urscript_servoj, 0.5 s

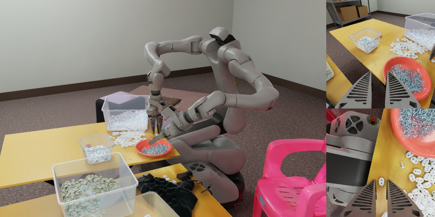R joints 17 -22 -102 -113 35 -74 46, 395 -4 22, 0 0 -100, 97 23 0, 29. L joints 89 66 -22 -109 -39 38 -51, 517 310 125, 52 -56 -65, -73 -68 0, 38. Camera 974 1683 822, -33 -88 -34, -94 35 0
servoj([0.2953, -0.3880, -1.7802, -1.9710, 0.6075, -1.2953, 0.8039]) # right
rq_move(193) # right
servoj([1.5507, 1.1505, -0.3832, -1.9035, -0.6727, 0.6683, -0.8826]) # left
rq_move(173) # left

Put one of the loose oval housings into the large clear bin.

servoj([0.3242, -0.3764, -1.8202, -1.9566, 0.7110, -1.2666, 0.7181]) # right
rq_move(192) # right
rq_move(170) # left
